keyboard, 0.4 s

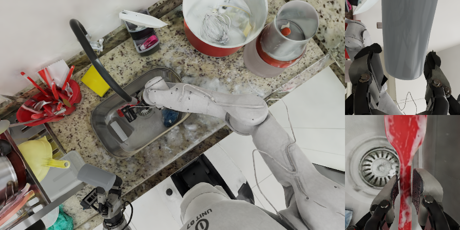R -167 865 114, -49 87 -6, -53 -25 81, 18. L -216 592 -190, -7 -31 95, -31 -89 -32, 53. Camera 937, 0 100 6, 100 0 0

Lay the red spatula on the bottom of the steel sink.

R> a1 f33 k1 q3 j2 x18 L> a15 f1 w6 k1 e2 l16 x41
